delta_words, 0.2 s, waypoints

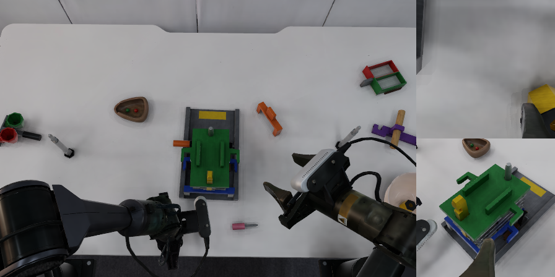R 144 608 181, -57 59 58, 73 3 69, 75. L -87 831 98, -1 100 0, 18 0 -98, 25. Camera 858, 0 92 38, 100 0 0

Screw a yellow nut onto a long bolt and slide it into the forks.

R right 6 down 16 away 6 ccw 2 tipright 8 close 36 L left 1 up 23 near 1 tipaway 0 close 25
